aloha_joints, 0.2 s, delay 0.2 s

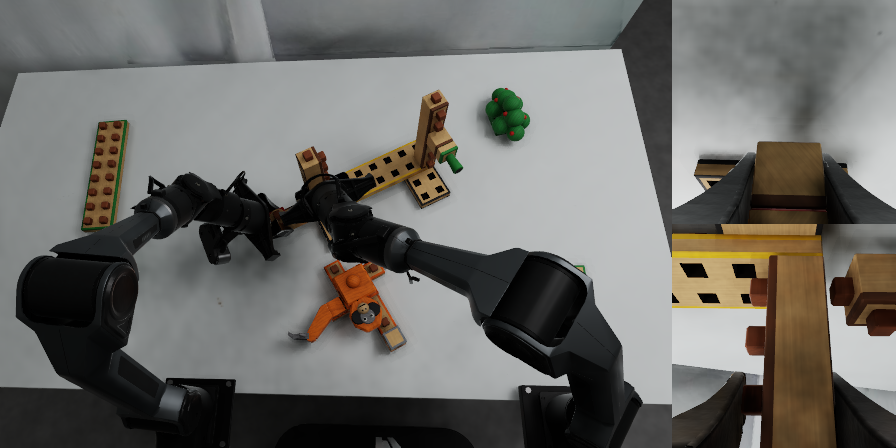R joints 55 120 -82 -58 25 -105, 367 93 112, 65 30 -70, -42 91 0, 43. L joints -5 105 -51 -48 37 -80, 328 171 48, 21 -46 -86, 90 44 -1, 31. Camera -2 -2 869, 37 8 -93, 2 -100 -8
[-0.087, 1.832, -0.885, -0.846, 0.638, -1.401, 0.31, 0.962, 2.095, -1.425, -1.016, 0.439, -1.825, 0.43]

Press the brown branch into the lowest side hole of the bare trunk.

[-0.091, 1.842, -0.901, -0.844, 0.643, -1.410, 0.00, 0.968, 2.097, -1.439, -0.967, 0.454, -1.864, 0.00]
